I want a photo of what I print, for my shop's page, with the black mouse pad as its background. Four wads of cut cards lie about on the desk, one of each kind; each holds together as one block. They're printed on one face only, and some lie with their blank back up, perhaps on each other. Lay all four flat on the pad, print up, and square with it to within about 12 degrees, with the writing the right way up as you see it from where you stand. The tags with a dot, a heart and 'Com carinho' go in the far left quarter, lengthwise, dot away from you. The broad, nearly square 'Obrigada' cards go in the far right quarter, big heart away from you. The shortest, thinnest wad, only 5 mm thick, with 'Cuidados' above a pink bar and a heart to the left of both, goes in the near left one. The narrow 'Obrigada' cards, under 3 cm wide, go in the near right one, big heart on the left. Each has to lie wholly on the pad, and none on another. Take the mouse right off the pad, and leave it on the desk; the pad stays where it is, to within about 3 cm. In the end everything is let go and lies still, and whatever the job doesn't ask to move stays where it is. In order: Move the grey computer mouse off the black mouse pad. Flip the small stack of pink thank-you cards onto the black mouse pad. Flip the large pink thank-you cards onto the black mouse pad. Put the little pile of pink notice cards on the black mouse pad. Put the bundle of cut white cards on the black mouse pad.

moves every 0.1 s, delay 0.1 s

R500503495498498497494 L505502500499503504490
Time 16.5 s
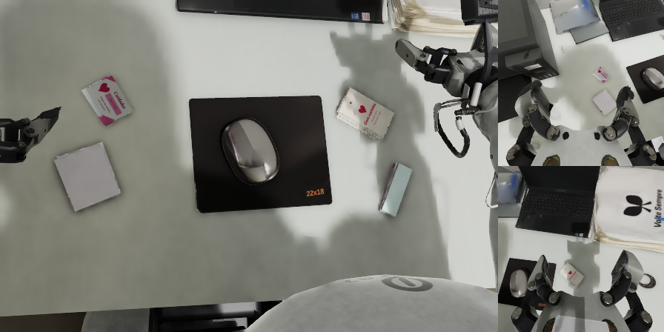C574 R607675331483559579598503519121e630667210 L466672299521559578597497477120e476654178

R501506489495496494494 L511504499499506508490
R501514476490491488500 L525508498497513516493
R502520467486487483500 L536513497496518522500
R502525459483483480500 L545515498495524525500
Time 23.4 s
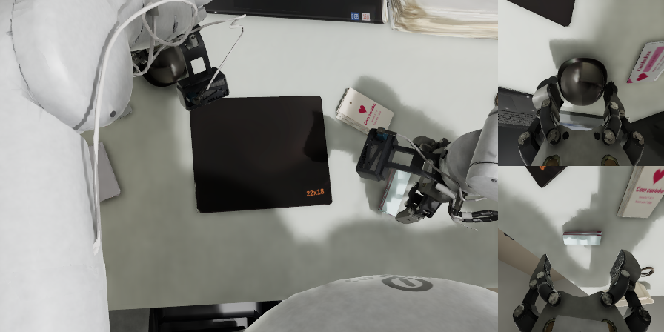C574 R611705280500600500539500592115e675628238 L511719329500600499411499455078e485598281

hold
hold
L501501499500500500522
L501501499500500500522
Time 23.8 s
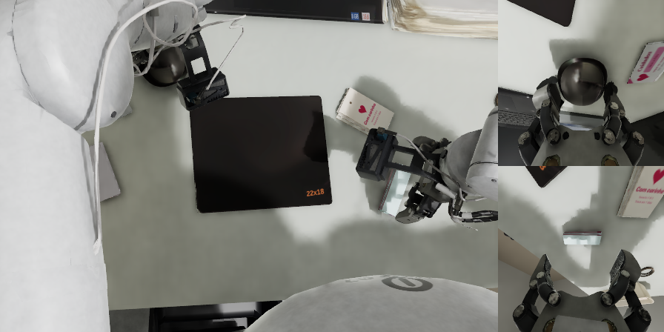C574 R611705280500600500539500592115e675628238 L511719329500600500411499455079e485598281

L501500499499500499518
hold
hold
hold
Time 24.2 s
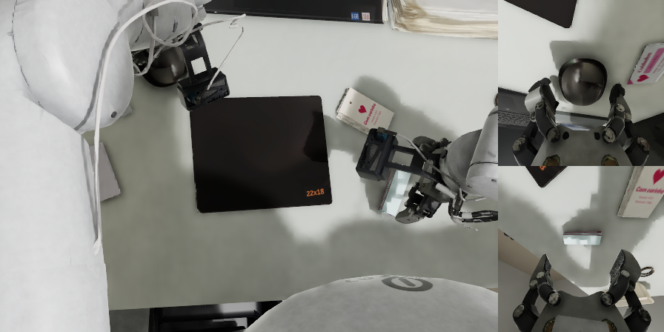C574 R611705280500600500539500592115e674628238 L511719329500600499411500455098e485598281

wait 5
R501505500 L500495500
R501510499 L500489500
R502520497 L500478501
R501527496 L501470501
R501527495e498502503 L501474502
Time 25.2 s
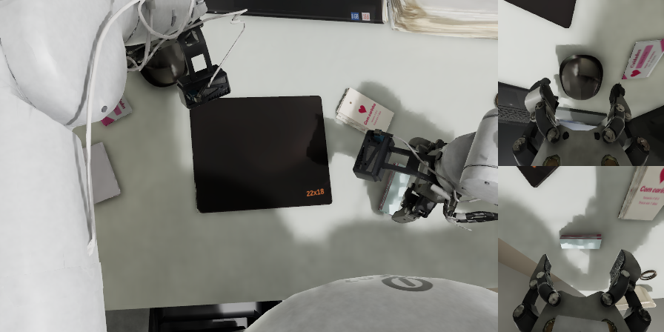C574 R612711280500600501539499592115e674629237 L511714328500600498411499455098e484594281

R500524495500500500500e498501504 L501481502
R501513499 L501490500
R500506499 L502496500
R500503500500500500460
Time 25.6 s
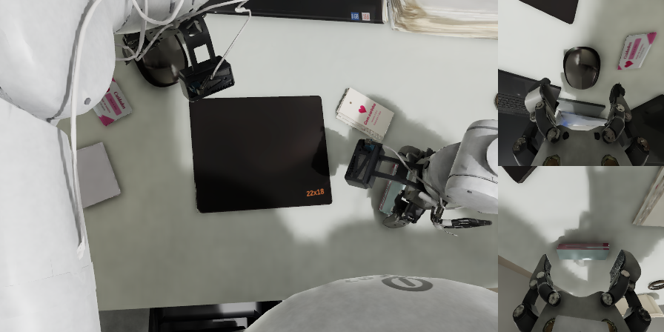C574 R612718279500600501539499592115e673630238 L511708329500600499411500455098e482588281

R500501499500500500460
R499501499500500500460
R499501498499500500460
R499501498499500500460
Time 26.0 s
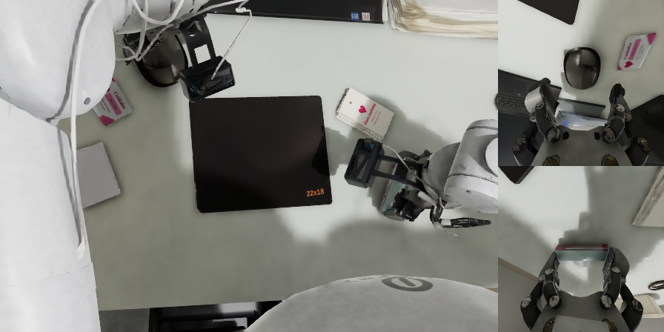C574 R612719279500600501540499592086e673630238 L511708329500600499411500455098e482588281

R500500499500500500460
hold
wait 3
R500495500 L502497498500498497460
R500490500 L504494495500495494460
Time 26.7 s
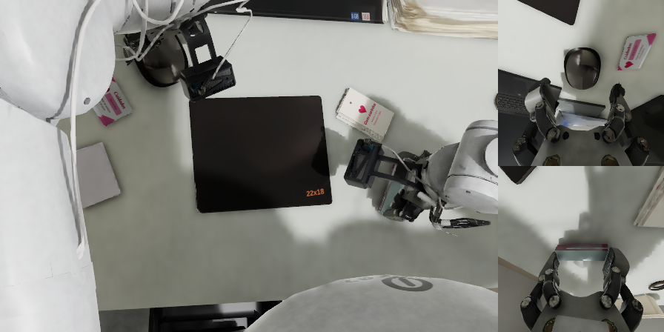C574 R612718279500600501540500592086e673630238 L512707329501600499411500454092e480588281

R495478503500502503490 L509486489500489485465
R491468506500505506490 L514481484499485478484
R480465512500510514490 L515476480496482474494
R470466515499515521490 L518474477494481471500
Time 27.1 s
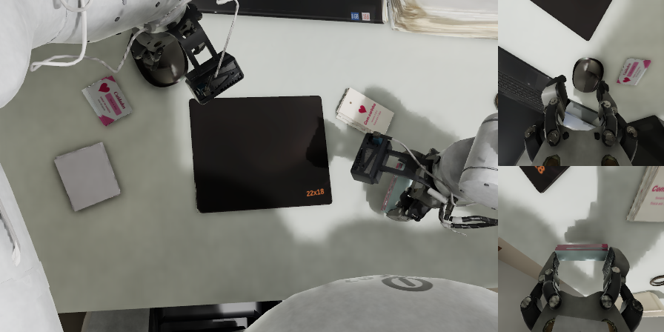C574 R608710278492600498545505589086e675627237 L517701324526597500424520439051e467585277

R465468517497519525490 L517473478492481471500
R462470517495520527490 L517474477490482471500
R462472516491519528490 L517475476487483471500e461520473
R462472516489518528490 L516476475486484470500e466524473
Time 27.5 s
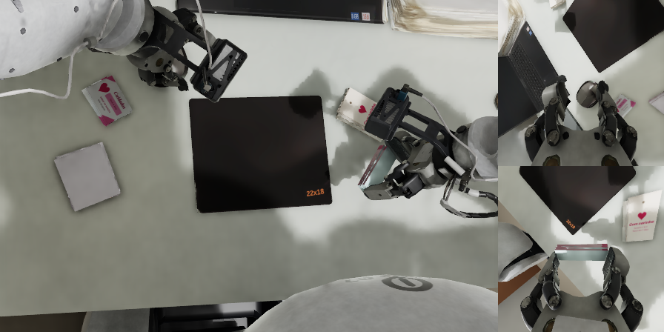C574 R591696283454589497560533573086e677624235 L525689315564577502457538418051e449587267

R462473516487517527490 L516476476484486470500
R460473515486516528490 L516477475483489471500
R460473515484514528490 L516477477482491471500
R461473514482512528490 L515477476480492471500
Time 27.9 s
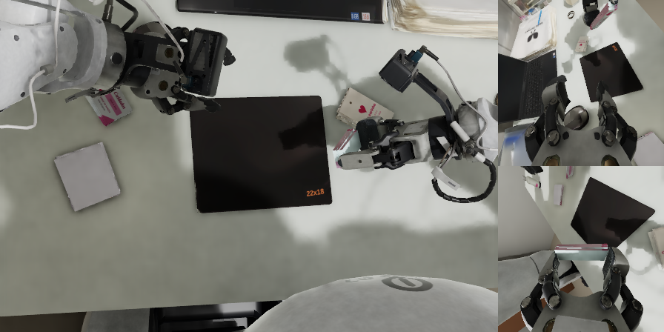C574 R574684289421561497553571547086e675628235 L533677305591542503490529405051e439596258

R460473515481510528490 L513480478481494474500e495527490
R459473515480508528490 L512482479483497476500e498528492
R462475514481505526490 L509488486488498483500
R465477512482503524490 L505495491492499490500
